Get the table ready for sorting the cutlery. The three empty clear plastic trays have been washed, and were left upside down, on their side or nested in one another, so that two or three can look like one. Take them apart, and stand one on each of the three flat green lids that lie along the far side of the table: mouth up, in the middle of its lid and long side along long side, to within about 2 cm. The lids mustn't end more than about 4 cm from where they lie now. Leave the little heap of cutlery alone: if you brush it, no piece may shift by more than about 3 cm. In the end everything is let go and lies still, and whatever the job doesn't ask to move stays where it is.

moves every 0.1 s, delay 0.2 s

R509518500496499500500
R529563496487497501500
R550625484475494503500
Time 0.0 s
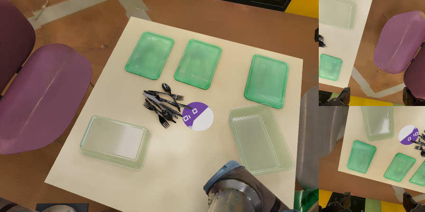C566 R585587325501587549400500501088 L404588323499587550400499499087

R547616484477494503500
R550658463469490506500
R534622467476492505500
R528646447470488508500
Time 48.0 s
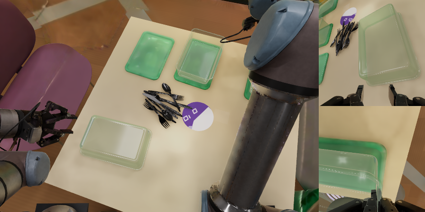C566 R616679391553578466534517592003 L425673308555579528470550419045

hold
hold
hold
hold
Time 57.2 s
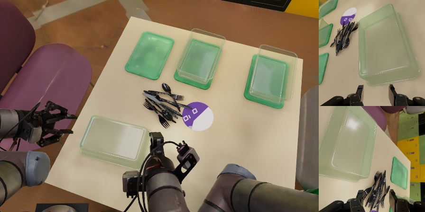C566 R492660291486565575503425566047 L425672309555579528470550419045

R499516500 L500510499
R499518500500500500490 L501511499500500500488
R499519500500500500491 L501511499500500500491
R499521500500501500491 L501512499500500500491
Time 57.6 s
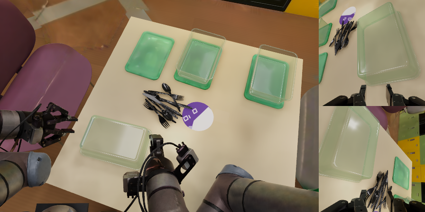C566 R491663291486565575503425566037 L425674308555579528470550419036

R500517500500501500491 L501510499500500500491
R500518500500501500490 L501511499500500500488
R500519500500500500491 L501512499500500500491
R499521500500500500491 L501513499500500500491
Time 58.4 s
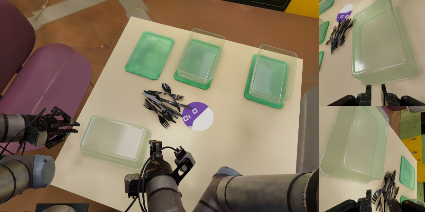C566 R491673291487565575503425566019 L425680308555579529470550419018

R499517500501500501491 L502510499500500500490
R498518500501500501489 L502511498500500500488
R498519500501500501490 L503511498500500500491
R497521500500500500490 L503512498500499500491
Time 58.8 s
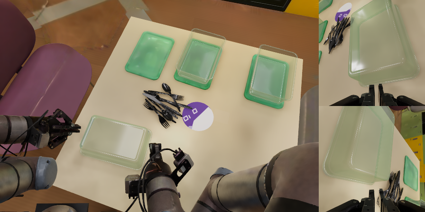C566 R491678291486565575503425566010 L426682308555579529470551419008

R498517500500500500490 L503510499500499500491
R494517501 L505509498
R492517502 L507509498
R489517503 L508508497
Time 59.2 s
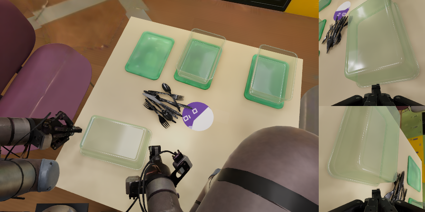C566 R490682291486565575503425566000 L426685308555578529471551419000

R489513503 L509507497
R490509503 L509505497
R491505503 L508503498
R491502503 L508502498
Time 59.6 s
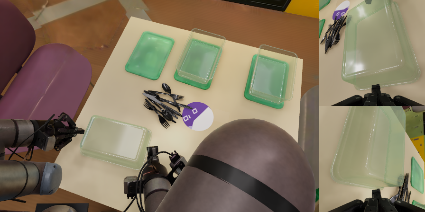C566 R488686292486565575503425566000 L428686307555578529471551419000

R492501502 L507501498
R492501502 L507501498
R494500501 L505500498
R495500501 L504500498
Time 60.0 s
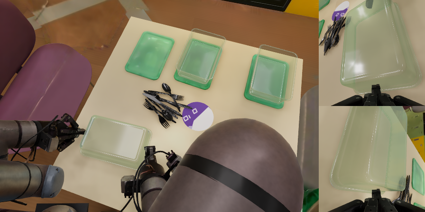C566 R486687292487565575503425566000 L430687307554578530471551419000

R495498500 L504499498
R495497500 L504497498
R495493500 L504494498
R495490500 L504490498
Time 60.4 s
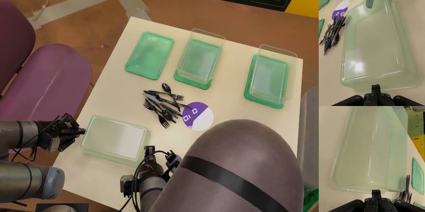C566 R486687293487565575502425566000 L430687307554579530471551419000

R495484501 L504485499
R495480501 L504481499
R495476501 L504478499
R495478501 L504480499
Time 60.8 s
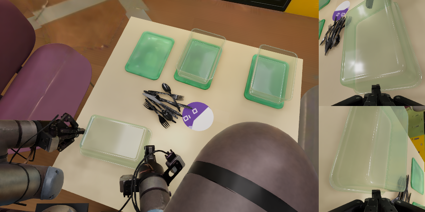C566 R486685293488565575502425566000 L430685307554579530471550419000

R495477500 L504478498
R495477500 L504478498
R495475500 L504476499
R495478500 L504479499
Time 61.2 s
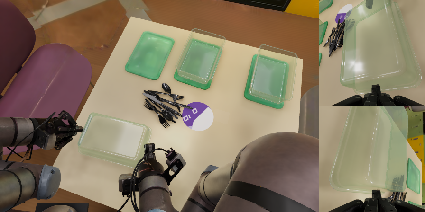C566 R486679293487565575502425566000 L430680307554579530471550419000

R495477500 L504478499
R495477500 L504478499
R495475501 L503476499
R495477501 L503479499
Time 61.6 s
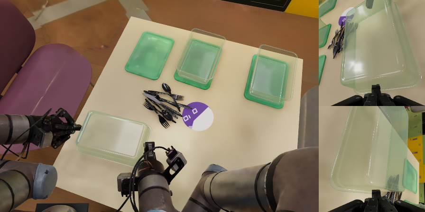C566 R486675293488565575502425566000 L430675307554579530471550419000

R495482501 L503484499
R495488501 L503489499
R495492501 L503494499
R495495501 L503496499
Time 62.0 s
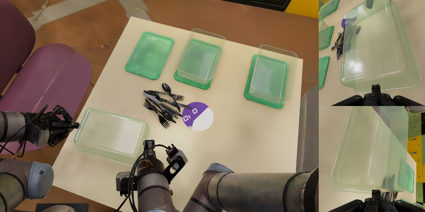C566 R486670293488565575502425566000 L430670307554579530471550419000

R495496501 L503498499
R495496501 L503498499
R495496501 L503499499
R495497500 L503499499
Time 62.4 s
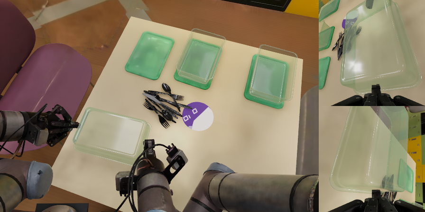C566 R486670293488565575502425566000 L430670307554579530471550419000

R495497500 L503499499
R495497500 L503499499
R495497500 L503499499
R495497500 L503499499
R495497501 L503499499
R495497501 L503499499
R495496501497499502500 L503499498496501499500
R495496502494499502500 L504500497493500500500
R495495502489498503500 L503501496488499500500
R495495503484497503500 L503501496484499500500
R495494504480496503500 L503502495479498500500
R495494504476496503500 L503502494476497501500
R495493505474496503500 L503502494473497501500
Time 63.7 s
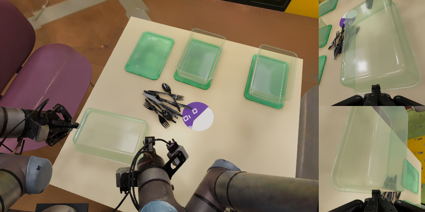C566 R487670293486573567502432573000 L430670306553582522471541414000

R495493505473496504500 L503502493472496501500
R494492505472496504500 L503502493471496501500
R494492505472496504500 L502502492471496501500
R494492505472496504500 L502501492471496501500
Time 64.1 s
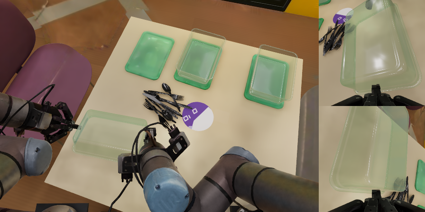C566 R487669294484584552500447585000 L430671305551586507473524407000

R494492505472496504500 L502500492471496501500
R494493506472496504500 L503500492471496500500
R494493506472496504500 L503500492471496501500
R494494507471496504500 L503499492471496501500
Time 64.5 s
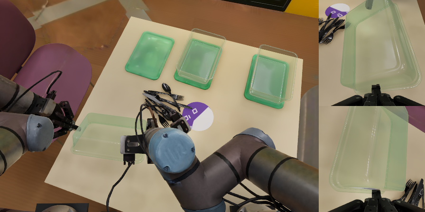C566 R487669295481594527498472596000 L430672303550586486477497403000

R494494507471496505500 L503499492471496501500
R495495507471496505500 L503498492471495501500
R494495507472496504500 L503498493471495501500
R494496507472496504500 L504498493471495501500
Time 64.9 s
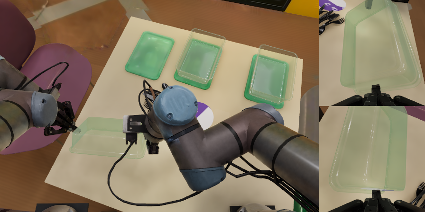C566 R487668296478598503496496600000 L429672301549581467480474406000

R494497507472496504500 L504497493471495501500
R495497506472496504500 L504496493471495501500
R495498506472496504500 L504496494472495501500
R495498505478497503500 L504496496478496500500
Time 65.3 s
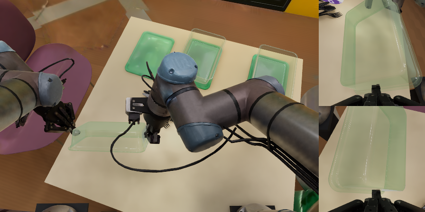C566 R487668298477596482493517598000 L429672300549573453484454413000

R495498505479497503500 L504497496479497500500
R495499505480497503500 L504497496480497500500
R495499504482498503500 L504497497482497500500
R495499504483498503500 L504496497482497500500
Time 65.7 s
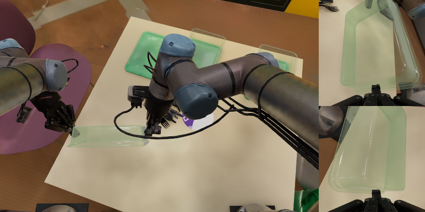C566 R487668299476589460489538592000 L429672298550562439488436425000

R495499504483498503500 L504496498483496501500
R495499504484498502500 L505496498484497501500
R495499503486498502500 L505497499486497501500
R495499503487499502500 L504497499486497500500
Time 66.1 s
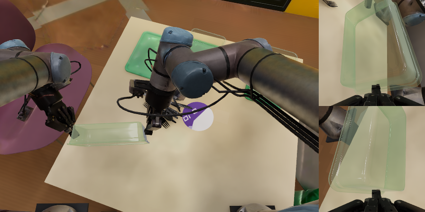C566 R487668299476581447486551585000 L429671297551553432490425435000

R495499503487499502500 L504497499486497500500
R494499503486499502500 L504497499486497500500
R494500503486499502500 L504497499486497500500
R494500503486499502500 L504497499486497500500
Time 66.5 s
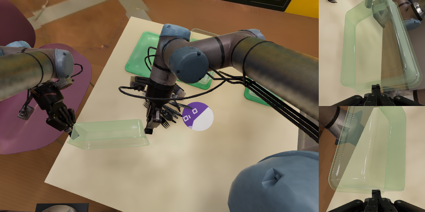C566 R487669300476575438485560578000 L429671296551545427491418444000

R494500503486499502500 L504496499486497501500
R495500503485499502500 L504496499485497501500
R495500503489499502500 L504497500488497500500
R495500503489499502500 L505497500489497500500
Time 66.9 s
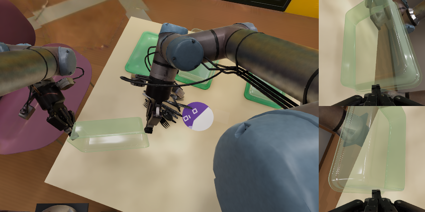C566 R487669301477567429483569570000 L429670295552536423493412454000

R495500502489499502500 L505497500489497500500
R495500502492499502500 L505498501492498500500
R495499501494500502500 L504498501494498500500
R495499501497500501500 L504499502497498500500
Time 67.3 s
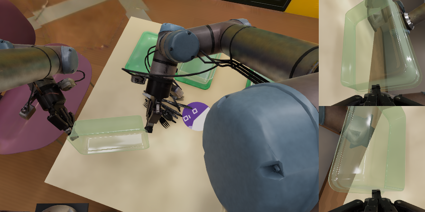C566 R487669301478559423481575563000 L429669295553529421494408462000

R495499501 L504499502
R495499501 L504500502
R495499501 L504500502
R495499501 L504500502
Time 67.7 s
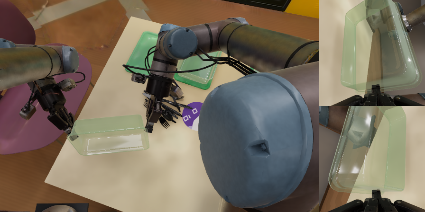C566 R487669301477557421481577561000 L429669295554527420495407464000

R495499500 L504500502
R495499500 L504500502
R495499500 L504500502
R495499500 L504500502
R495499500 L504500502
R495499500 L504500502
R495504500 L504505502
R495510500 L504511502
R495515500 L504516502
R495519500 L504520501
R495518500 L504519501
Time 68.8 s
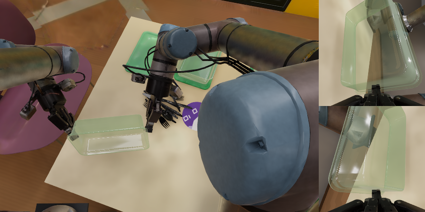C566 R487671301478557421481577561000 L429671295554527420495407464000

R495517500 L504518501
R495514500 L504515501
R495512500 L504513501
R495509499 L504509501
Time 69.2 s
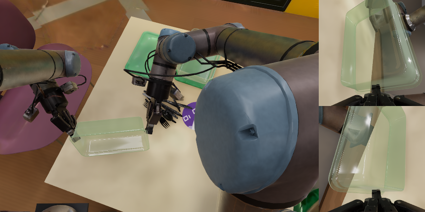C566 R487675301478557421481577561000 L429675295554527420495407464000

R495506499 L504507502
R498503500 L502504501
R500502500 L499502501
R503500501 L496501501
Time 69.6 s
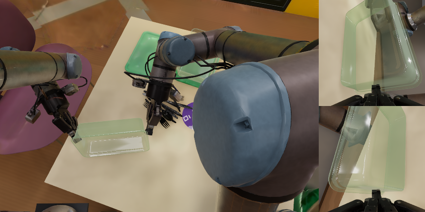C566 R487678301478557421481577561000 L429677295554527420495407465000

R506499501 L494500500
R512497501 L488498499
R517495502 L483496498
R515494502 L485496498
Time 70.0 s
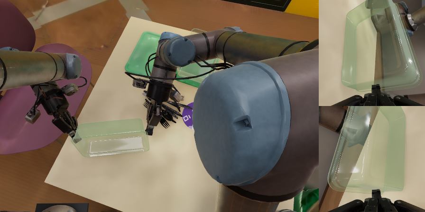C566 R487678301477557421481577561000 L428677295555527421495407464000

R514490502 L485492499
R513487501 L487487499
R509484499504507500514 L488485500500500500514
R505483496509514500509 L488484501500500500509
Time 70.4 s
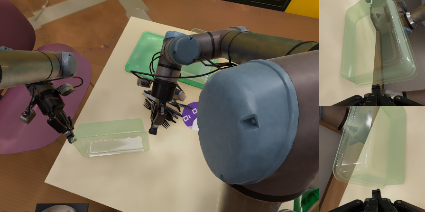C566 R491676302477557421481577561000 L425676295555527421495407465000

R501483494513521501518 L489484502500500500518
R498484493516525501518 L489484503500500500518
R497485492517527501515 L489484503500500500518
R497486492518528500518 L490484503500500500516
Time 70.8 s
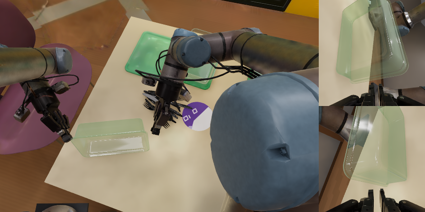C566 R492673301468562429488572568010 L422672295555527421495407465011

R497486492518529500520 L490484503500501500521
R497487492518529500519 L491483503500501500518
R497488492518529500520 L491483503500500500522
R496488492518529500519 L492483503500500500519
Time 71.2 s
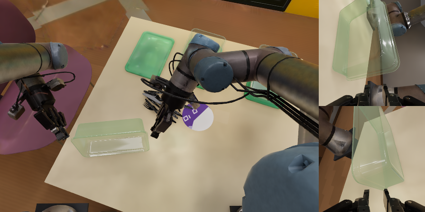C566 R491669299453572448505561579028 L420669296554527421495407465027

R497489492518529500510 L492483503500500500513
R497490492518529501509 L492483503500500500510
R497491492518529501500 L492483503
R497492491518529501500 L493482502
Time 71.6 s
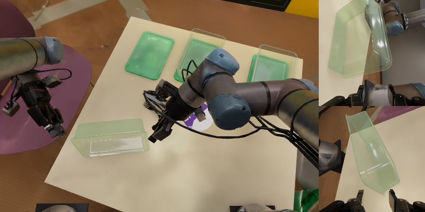C566 R490667297444578472525548584047 L418665296554527420495406465046

R497492491518528501500 L493482502
R498493491518528501500 L493482502
R498493491519528501500 L494482502
R498494492519529500500 L494482502
